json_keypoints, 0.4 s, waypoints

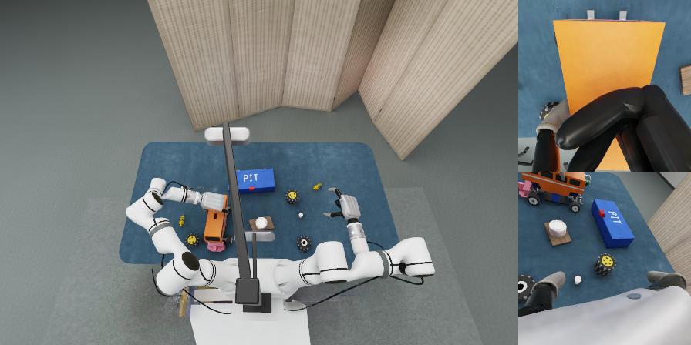R 308 -322 244, 42 72 -55, 90 -27 34, 98, tips -5 66 147, -11 154 152, -14 79 81, -30 80 71, -46 83 61. L 321 204 128, -18 1 -98, -8 -100 0, 78, tips 4 73 140, 17 144 150, 18 80 81, 34 81 71, 54 79 71. Camera -100 -13 1288, 48 0 -88, -2 -100 -1
{"right": {"points": [256.8, -407.6, 310.9, 254.5, -305.8, 224.3, 360.8, -337.5, 264.6], "thumb": [-5.0, 66.2, 146.7], "index": [-10.6, 154.4, 151.5], "middle": [-13.9, 79.3, 80.9], "ring": [-30.3, 79.7, 70.6], "little": [-45.9, 83.0, 61.1]}, "left": {"points": [343.1, 203.1, 245.7, 317.4, 155.5, 128.0, 324.7, 252.8, 127.5], "thumb": [3.7, 73.3, 139.7], "index": [17.2, 144.5, 150.2], "middle": [17.9, 79.8, 81.4], "ring": [33.5, 80.9, 70.6], "little": [54.3, 79.4, 70.9]}}

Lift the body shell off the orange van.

{"left": {"points": [347.1, 218.0, 334.9, 327.2, 190.8, 216.8, 326.2, 242.6, 216.4], "thumb": [3.7, 73.2, 139.7]}}
